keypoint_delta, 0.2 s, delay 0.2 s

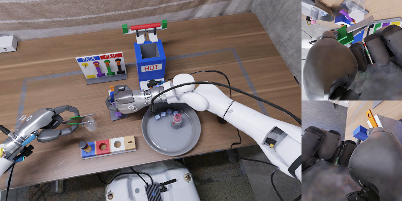R -148 669 361, -62 55 56, 78 35 52, 17, tips -10 -155 231, -7 -177 232, 4 -143 136, 26 -145 127, 36 -153 115. L -255 620 238, 77 63 14, -4 -17 98, 23, tips -46 154 223, -46 185 224, -16 144 127, 5 147 123, 21 152 116. Camera 763, 0 89 46, 100 0 0

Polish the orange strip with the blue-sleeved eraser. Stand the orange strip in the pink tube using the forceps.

R492473534506499507494494499t500501500i500500500 L500500500501500495500499504r500500500
